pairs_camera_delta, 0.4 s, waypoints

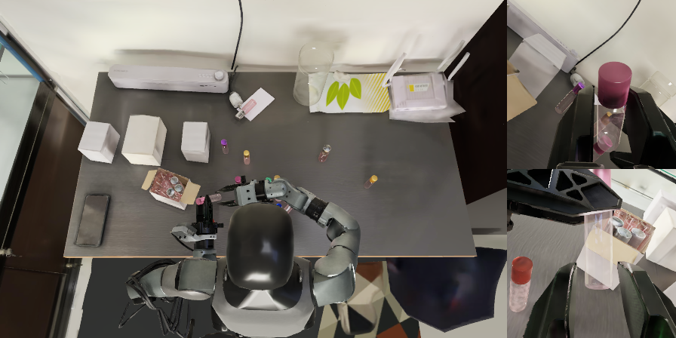R -93 79 958, -97 16 20, -15 -99 3, 25. L -132 82 930, -3 -98 20, 74 -15 -65, 18. Camera 1053, -1 -35 -94

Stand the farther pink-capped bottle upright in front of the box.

R: position x=+0 y=+1 z=+0 rotation rx=+0.0 ry=+0.1 rz=+0.0 grip=+17 | L: position x=+0 y=-1 z=-1 rotation rx=+0.5 ry=+0.1 rz=+0.0 grip=-7
